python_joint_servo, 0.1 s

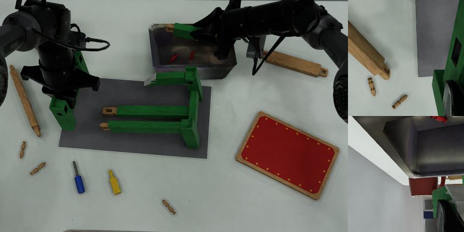R joints 11 161 -123 67 52 73, 531 -16 126, 19 79 -58, -97 23 -1, 14. L joints -9 136 -88 2 58 -3, 382 243 102, -17 1 -99, -15 -99 1, 14. Camera -23 23 955, 40 1 -92, 2 -100 0
right.servo_j([0.184, 2.802, -2.147, 1.162, 0.902, 1.272])
right.gripper.move(0.014)
left.servo_j([-0.151, 2.366, -1.537, 0.033, 1.015, -0.044])
left.gripper.move(0.014)

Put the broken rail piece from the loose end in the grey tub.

right.servo_j([0.170, 2.865, -2.190, 1.163, 0.913, 1.260])
right.gripper.move(0.008)
left.gripper.move(0.000)
